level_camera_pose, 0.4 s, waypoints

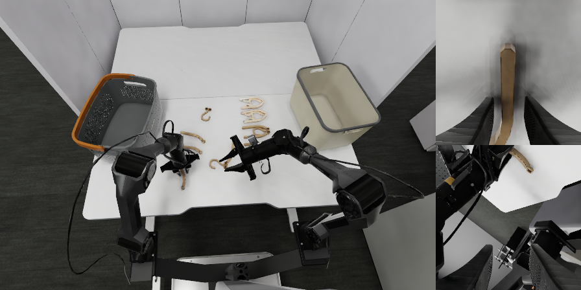R 28 772 345, -83 55 -10, 44 53 -72, 33. L -152 977 401, 4 99 -14, 93 1 37, 28. Camera 993, 0 88 48, 100 0 0
R507693336417555490544553428033 L462744350504599486593501537028

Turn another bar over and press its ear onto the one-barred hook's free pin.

R507693336417555490544553428034 L462741350504599486593501537000
